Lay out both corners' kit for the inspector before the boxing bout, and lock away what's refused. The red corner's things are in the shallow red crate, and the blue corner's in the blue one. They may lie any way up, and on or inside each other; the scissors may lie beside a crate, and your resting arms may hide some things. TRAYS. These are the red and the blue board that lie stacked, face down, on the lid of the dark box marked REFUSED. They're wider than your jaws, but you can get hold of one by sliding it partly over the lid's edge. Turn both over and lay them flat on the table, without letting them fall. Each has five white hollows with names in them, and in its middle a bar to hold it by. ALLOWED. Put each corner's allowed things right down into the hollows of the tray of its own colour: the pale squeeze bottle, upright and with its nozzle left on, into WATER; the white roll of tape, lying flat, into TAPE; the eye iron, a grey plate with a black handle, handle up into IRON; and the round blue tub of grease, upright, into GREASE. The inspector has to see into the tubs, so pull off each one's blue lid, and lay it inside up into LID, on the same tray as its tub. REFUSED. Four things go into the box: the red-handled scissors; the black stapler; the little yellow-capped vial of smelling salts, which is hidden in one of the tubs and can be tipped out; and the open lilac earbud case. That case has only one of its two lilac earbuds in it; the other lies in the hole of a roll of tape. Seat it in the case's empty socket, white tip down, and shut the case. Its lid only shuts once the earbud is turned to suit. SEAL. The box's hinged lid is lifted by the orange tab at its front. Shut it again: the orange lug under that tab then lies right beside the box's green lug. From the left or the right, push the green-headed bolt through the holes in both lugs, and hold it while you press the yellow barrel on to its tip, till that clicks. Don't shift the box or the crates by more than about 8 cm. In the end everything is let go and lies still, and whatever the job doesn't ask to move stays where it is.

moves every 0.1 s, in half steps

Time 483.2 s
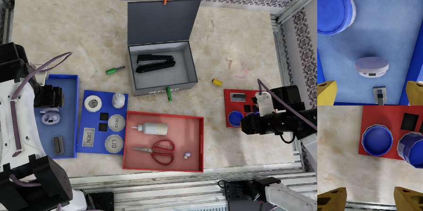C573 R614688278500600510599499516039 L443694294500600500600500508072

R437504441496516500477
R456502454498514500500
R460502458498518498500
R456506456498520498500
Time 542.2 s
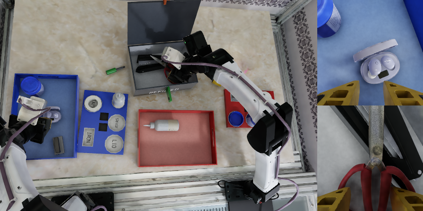C573 R551710333468592520538493592041 L440705283518585549596496471023

R500406498
R500406498
R502416494502500502500
R505432488502500502500
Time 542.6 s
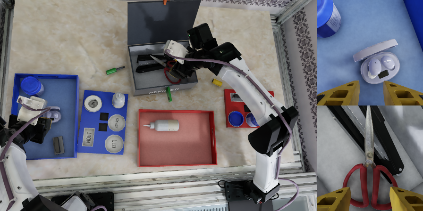C573 R550699334466591523539492592041 L440705283518585549596496471023

R504442490
R504446492
R502446496504500502500
R502452496
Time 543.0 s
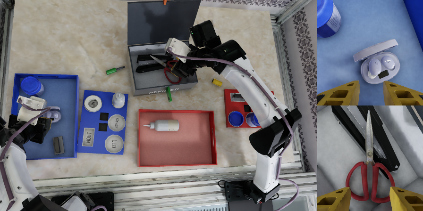C573 R550695334466591523539491592041 L440705283518585549596496471023

R502456494504500502500
R502454496
R500450498504498504500
R500452498506498504500
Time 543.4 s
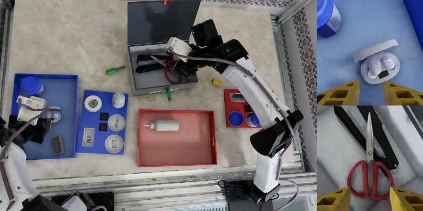C573 R550692333466591523539491592041 L440705283518585549596496471023

R500458498
R502466496
R502472496
R502476496
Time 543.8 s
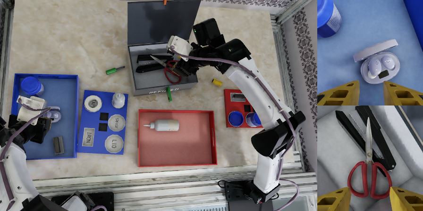C573 R550690334465590525539490592041 L440705283518585549596496471023

R502478496
R502480498
R502482498
R500488500
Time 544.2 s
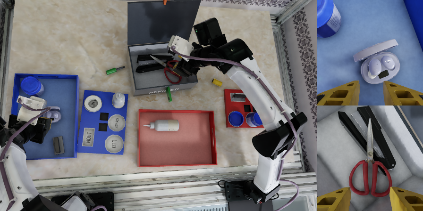C573 R550688333464590524538490592041 L440705283518585549596496472023

R500492502
R500494504
hold
hold
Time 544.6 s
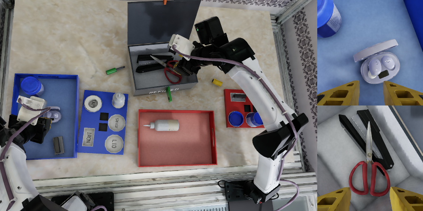C573 R550687333464590525538489592041 L440705283518585549596496472023

R502506500
R502508500
R502508500
R502508500
R502508500
R502508500
R498496494498498492500 L504504502498500508500
R495486486499494486500 L508506504495500516500
R490480459497490476516 L510508506491498528500
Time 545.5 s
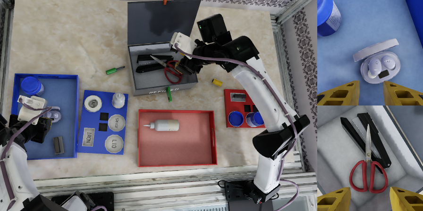C573 R550681333464589527537487592044 L440705284516587547596497472023

R491500434496486466516 L510508508490496538500
R492534422490486461509 L504506504494494536500
R494544412490488459500 L496506502494492536500
R502538412494490462500 L490506502494490538500
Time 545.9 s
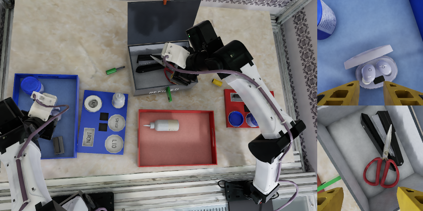C573 R547682322473594522528486595056 L443706285504591542596509472023

R508528410496492464500 L494506504494492538500
R504512410501492470500 L492504502496492534500
R500508412503494472500 L488500501499492528500
R502512416505496472500 L486498499501492524500
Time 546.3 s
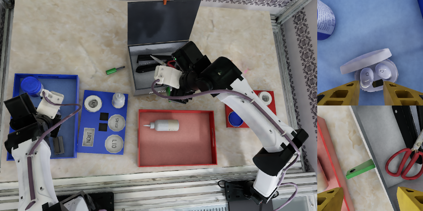C573 R546684309483597518519485597056 L444707286495592538594517472023

R500522420505498472500 L490498500503494520500
R502532418503498472500 L492498500505496516500
R502532422505498474500 L494498500505498512500
R501534424505498472500 L494496502506498510500
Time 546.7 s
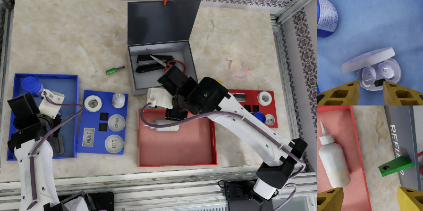C573 R544689293495599516510484598056 L443708285489592537594521474023

R501534432507498474500 L496496502506500510500
R501532440509498474500 L496496502506500508500
R506528456509500478500 L496496502504500504500
R507524470509500480500 L498498502
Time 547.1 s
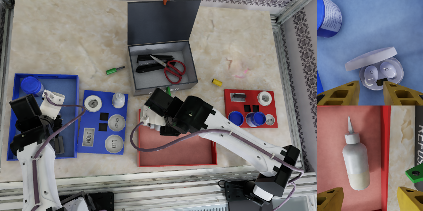C573 R542693283503599517504483599056 L443707286486591539593525475023

R511526478509502480500
R513528483507500480500
R515532481507500478500
R515534483505500478500
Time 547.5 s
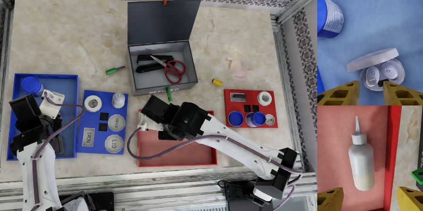C573 R541694280506598519501481598056 L443707286486591539593526475023

R517536485505500478500
R517536487503500478500
R520542491503500476500
R520546493501500474500
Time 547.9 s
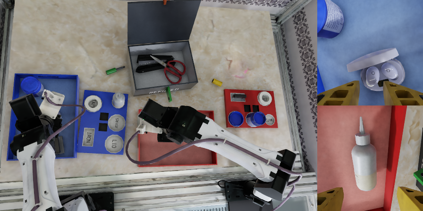C573 R541694279507598520500480598056 L443707286486591539593526475023

R520550493501500474500
R520550493501500474500
R520544493501500476500
R520538493501500478500
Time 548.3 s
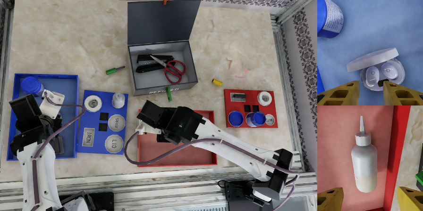C573 R541696279509597521499479598056 L443707286486591539593526475023

R520538493501500478500
R520538493499500478500
R520538493499500478500
R518534493499502482500
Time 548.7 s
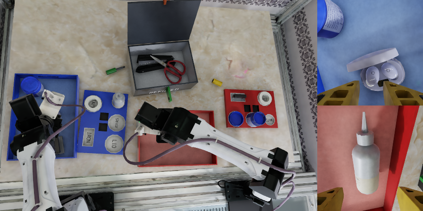C573 R542699278514597521497480598056 L443707286486591539593526475023

R514518495501502488500
R510504498500502494500
R508500498
R504502498
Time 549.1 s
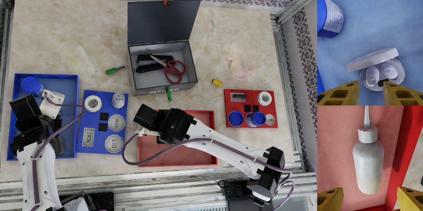C573 R543700278518596521497479598056 L443707286486591539593526475023

hold
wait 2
R506520504 L498504500
R510536510 L498508502
R505536512 L498510502
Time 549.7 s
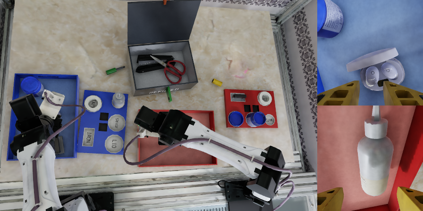C573 R546704276522596519497482598056 L443707286486591539593526475023

R493530518504498508500 L498512504
R487526523506498510500 L496512506
R489526524506498510500 L496512508
R487522523506498510500 L494514510
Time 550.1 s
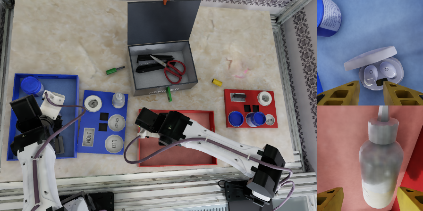C573 R547709277522596519497481598056 L443708285486591539593525475023

R487514523504496510500 L494514510
R487512521504496508500 L494514510
R487512521504496508500 L494516510
R489516520504498506500 L494518510
